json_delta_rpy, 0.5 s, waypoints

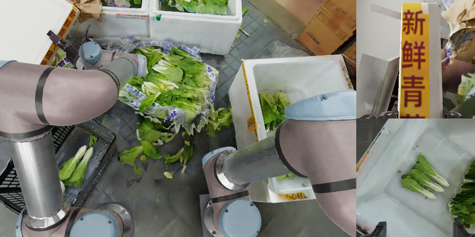R 205 -708 439, 0 0 -100, 82 57 1, 87. L 734 408 392, 72 69 -5, 16 -24 -96, 50. Camera 72 3 1272, 31 -7 -95, -8 -100 5

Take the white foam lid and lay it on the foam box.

{"left": {"position": {"x": -43.3, "y": -34.9, "z": 151.3}, "rotation": {"roll": 14.3, "pitch": 9.5, "yaw": -3.2}, "grip": 0.11}}
